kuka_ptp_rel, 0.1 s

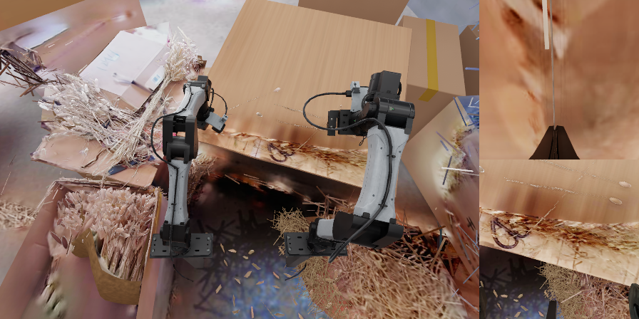R joints -14 76 99 -83 -6 -11, 276 -280 817, 50 -2 -86, -3 -100 0, 98. L joints -7 143 124 -68 -2 106, 489 180 511, 4 3 -100, -92 39 -3, 2. Camera -177 44 1455, 47 -1 -88, -1 -100 1

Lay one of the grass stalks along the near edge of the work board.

L: PTP_REL {A1 0.00, A2 -0.04, A3 -0.09, A4 0.03, A5 -0.01, A6 0.01}
L: GRIP(0.0)
